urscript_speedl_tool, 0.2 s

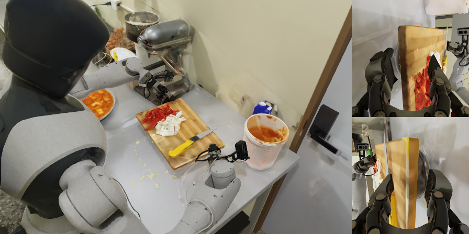R 166 896 762, -3 44 90, 27 87 -42, 51. L -4 886 1061, 77 45 -44, 24 -86 -45, 51. Camera 1010, 1 68 73, 100 -2 0

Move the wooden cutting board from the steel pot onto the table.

speedl(in_tool([-0.004, -0.005, 0.016, 0.00, 0.00, 0.00]), a=5) # right
rq_move(154) # right
speedl(in_tool([-0.006, 0.006, 0.015, 0.00, 0.00, 0.00]), a=5) # left
rq_move(153) # left
